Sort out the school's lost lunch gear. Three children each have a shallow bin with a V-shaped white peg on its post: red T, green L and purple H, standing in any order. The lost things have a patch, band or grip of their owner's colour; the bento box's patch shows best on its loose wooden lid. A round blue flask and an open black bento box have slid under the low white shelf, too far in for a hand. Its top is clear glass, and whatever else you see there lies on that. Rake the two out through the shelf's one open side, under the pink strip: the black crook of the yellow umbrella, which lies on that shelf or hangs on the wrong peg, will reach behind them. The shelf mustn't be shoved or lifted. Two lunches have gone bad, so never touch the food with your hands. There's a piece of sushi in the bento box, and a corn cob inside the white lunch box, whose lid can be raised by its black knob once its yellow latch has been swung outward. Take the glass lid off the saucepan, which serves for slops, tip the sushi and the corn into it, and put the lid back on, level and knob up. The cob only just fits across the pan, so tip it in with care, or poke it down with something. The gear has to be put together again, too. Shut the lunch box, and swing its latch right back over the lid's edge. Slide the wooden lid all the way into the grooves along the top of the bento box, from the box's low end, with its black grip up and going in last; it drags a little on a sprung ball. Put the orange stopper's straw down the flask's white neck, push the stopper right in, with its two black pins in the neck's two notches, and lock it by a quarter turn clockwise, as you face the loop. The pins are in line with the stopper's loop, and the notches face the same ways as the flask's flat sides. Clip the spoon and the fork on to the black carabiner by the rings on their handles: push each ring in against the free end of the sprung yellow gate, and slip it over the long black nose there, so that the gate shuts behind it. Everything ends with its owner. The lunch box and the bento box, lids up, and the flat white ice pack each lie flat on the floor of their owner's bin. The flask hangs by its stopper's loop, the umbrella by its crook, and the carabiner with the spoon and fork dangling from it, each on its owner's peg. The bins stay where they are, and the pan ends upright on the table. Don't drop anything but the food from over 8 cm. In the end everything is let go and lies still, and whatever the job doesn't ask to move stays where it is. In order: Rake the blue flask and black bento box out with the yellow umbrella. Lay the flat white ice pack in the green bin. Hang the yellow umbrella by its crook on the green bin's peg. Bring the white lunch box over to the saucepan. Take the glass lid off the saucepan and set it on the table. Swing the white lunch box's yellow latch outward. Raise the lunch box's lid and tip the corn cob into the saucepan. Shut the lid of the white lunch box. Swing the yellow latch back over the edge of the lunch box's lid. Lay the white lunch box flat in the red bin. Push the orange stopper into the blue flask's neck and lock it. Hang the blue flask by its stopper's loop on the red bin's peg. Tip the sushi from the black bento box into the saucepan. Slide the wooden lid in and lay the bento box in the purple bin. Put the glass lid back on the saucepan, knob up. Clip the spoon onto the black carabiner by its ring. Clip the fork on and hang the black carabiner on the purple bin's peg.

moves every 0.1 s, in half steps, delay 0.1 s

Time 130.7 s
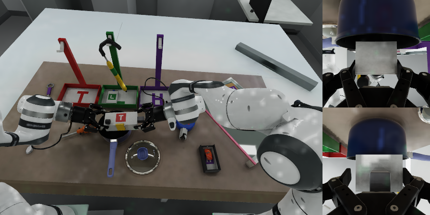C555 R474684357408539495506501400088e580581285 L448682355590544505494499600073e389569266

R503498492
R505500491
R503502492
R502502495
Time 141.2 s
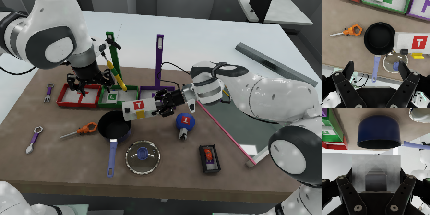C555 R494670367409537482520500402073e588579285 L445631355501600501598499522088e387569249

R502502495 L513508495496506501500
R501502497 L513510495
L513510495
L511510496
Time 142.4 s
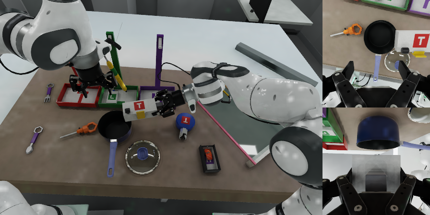C555 R495670366409538482519500402073e589578285 L447633354499600500598501519088e388569250

L503494503
L503496501
hold
hold
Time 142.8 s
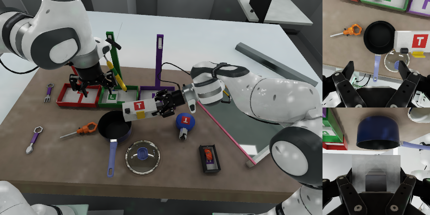C555 R495670366409538482519500402073e589578285 L447632354499600500598501519088e388569250

hold
hold
L530512505499500498460
L558522511499500496460
L582532517499498496460
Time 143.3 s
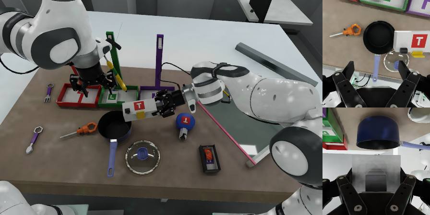C555 R495670366409538482519500402073e589578285 L448632354500600500598500518080e389569251

L569528517499498498460
L574528518500496500460
L578528518500494500460
L589528518501492497467
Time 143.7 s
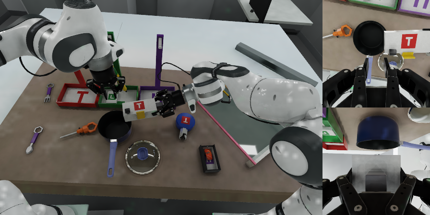C555 R495670366409538482519500402073e589578285 L458637357502600500599498516026e393568256

L571522515500492500482
L573524516500492500493
L578524518499492498500
L585526520501492497500
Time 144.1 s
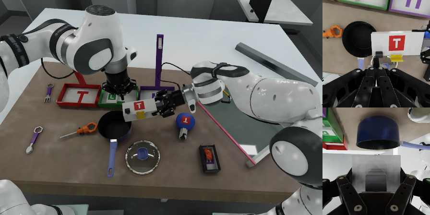C555 R495670366409538482519500402073e589578285 L469641359502600500599498516000e398568261

L587530519501492497500
L585534518499494498500
L566544514499494498500
L548552511499492498500
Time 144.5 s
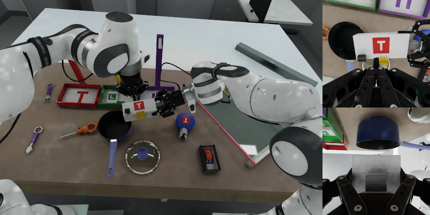C555 R495670366409538482519500402073e589578285 L481646361503600501599497516000e404569266

L528560506499492498500
L516564502499492498500
L507556491499492498500
L503548481499492498500
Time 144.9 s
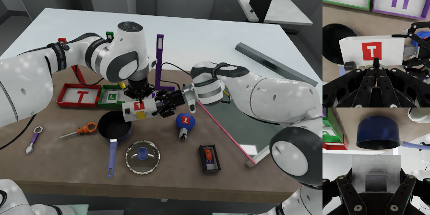C555 R495670366409538482519500402073e589578285 L486654364503600501599497516000e409570270

L503530469499492498500
L503516460499492498500
L506508450499494498500
L505502442501494497500
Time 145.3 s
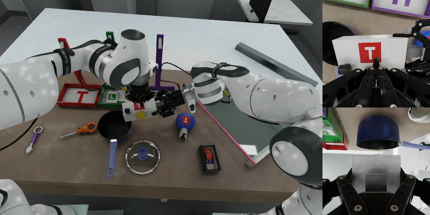C555 R495670366409538482519500402073e589578285 L487659362503600500599497516000e410571271

L501500437501494497500
L497498432501492497500
L494500431501492497500
L493504434501492497500
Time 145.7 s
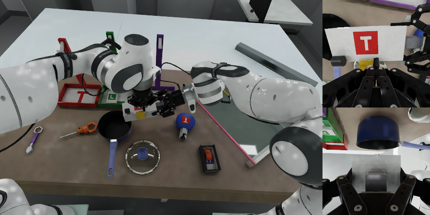C555 R495670366409538482519500402073e589578285 L489659357503600499599497516000e409570269

L493514438503494497500
L491522445504494499500
L488522455502492499500
L487520462502492499500
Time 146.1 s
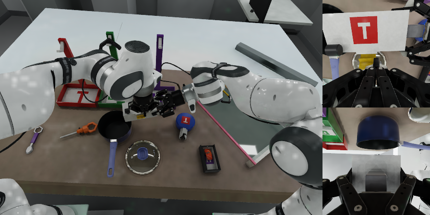C555 R495670366409538482519500402073e589578285 L491661351503600499599497516000e407570267

L487516467502492499500
L487516468504494499500
L488512470504494499500
L488512470504494499500
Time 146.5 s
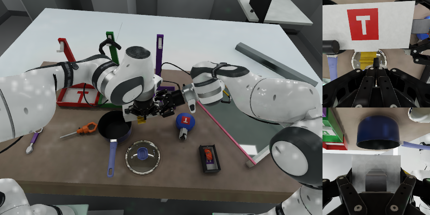C555 R495670366409538482519500402073e589578285 L491664349503600499599497516000e407569266

L488512470504494499500
L487510473502494499500
L487508473502492499500
L486504475502492499500
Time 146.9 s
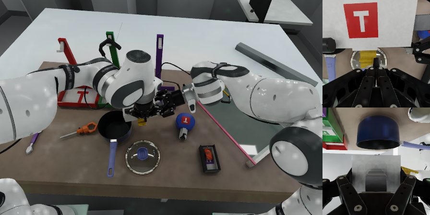C555 R495670366409538482519500402073e589578285 L491666348503600499599497516000e407569266

L487502477504492499500
L487500479504494499500
L487500479504494499500
L485498478504494499500
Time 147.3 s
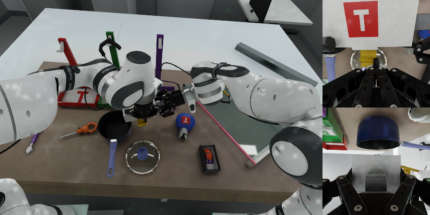C555 R495670366409538482519500402073e589578285 L491666347503600499599497517000e407569266

L485498478502494499500
L486498480
L486498486
L491500495
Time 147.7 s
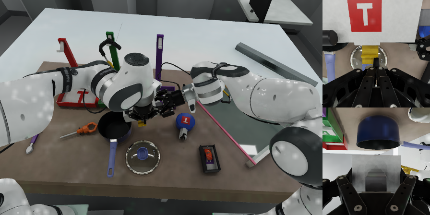C555 R495670366409538482519500402073e588578285 L490666345504600500598496519000e405569264

L494502502
L498504505
L499504509
L501502508
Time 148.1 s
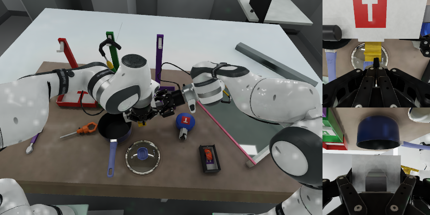C555 R495670366409538482519500402073e588578285 L489666344504600500598496519000e403569263

L501502508
L503502507
L503502507
L502502506
L504502505
